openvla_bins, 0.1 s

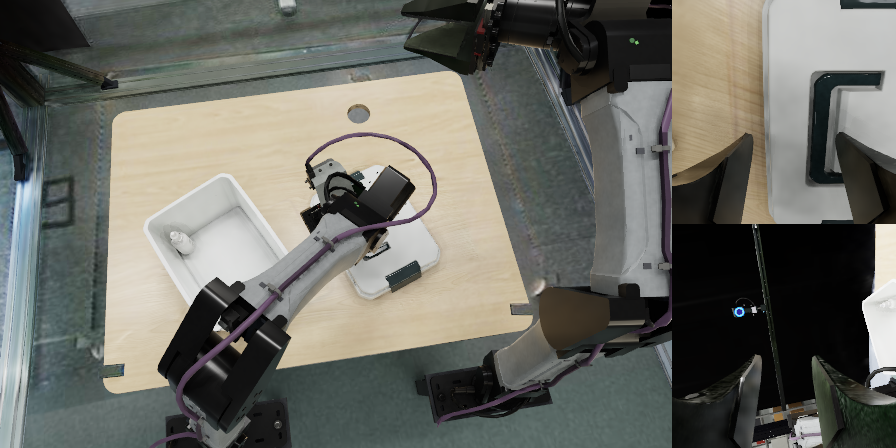R 91 -225 487, -90 -30 33, 18 44 88, 42. L 14 19 814, -23 -13 96, 87 -48 14, 67. Camera 826, 0 -34 -94

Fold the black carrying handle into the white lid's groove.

128 128 128 128 128 128 122 127 129 130 127 127 127 197
